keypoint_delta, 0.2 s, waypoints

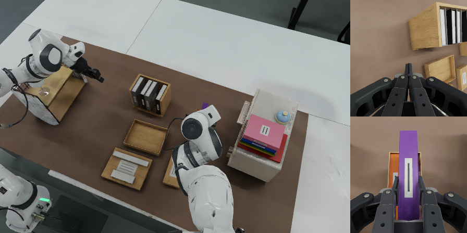R 121 1006 572, 19 79 58, 96 -3 -28, 27. L -364 988 781, 54 84 1, 75 -48 -45, 1. Camera 1189, 0 87 50, 100 0 0

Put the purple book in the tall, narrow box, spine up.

R504528498521497497469500512 L500500500503498498497502502
